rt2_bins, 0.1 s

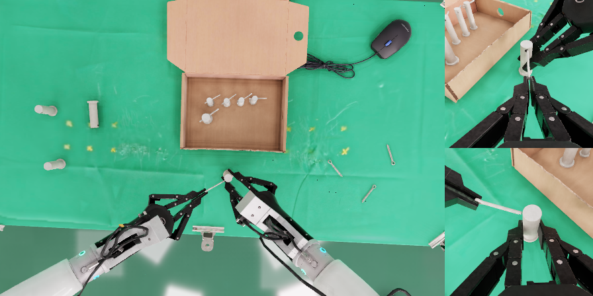R 353 -6 26, 49 59 -64, 77 -64 1, 19. L 317 56 57, 45 -77 -45, -86 -51 0, 3. Camera 455 -1 871, -4 1 -100, 1 -100 -1

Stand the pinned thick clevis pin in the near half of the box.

0 128 128 128 128 128 128 255 129 127 128 128 128 128 255
